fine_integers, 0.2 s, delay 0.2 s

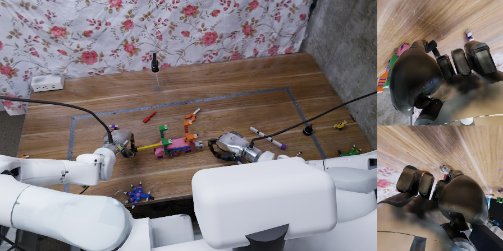R 468 -71 52, 22 54 -82, -89 -24 -40, 0, tips 7 -168 230, 6 -172 232, 9 -149 145, 31 -152 139, 49 -153 126. L 511 234 66, 9 -26 -96, 98 17 4, 14, tips -30 160 223, -30 185 221, -17 158 128, 3 162 122, 21 171 111. Camera -174 120 1060, 61 -9 -78, -15 -99 0
46757,-7119,5215,-20876,14352,1723,0,699,-16798,23007,613,-17219,23236,909,-14944,14484,3065,-15226,13857,4941,-15283,12613,51098,23379,6640,18746,22135,-2072,1407,-2951,15953,22252,-2987,18456,22124,-1696,15846,12774,319,16216,12196,2060,17114,11087

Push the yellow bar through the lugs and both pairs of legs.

48993,-6946,5333,-18843,16699,4221,0,700,-16797,23007,615,-17212,23232,910,-14944,14484,3065,-15226,13857,4941,-15283,12613,51108,23387,6646,18745,22135,-2068,0,-2956,15933,22263,-2982,18439,22117,-1696,15846,12774,322,16212,12201,2059,17114,11087
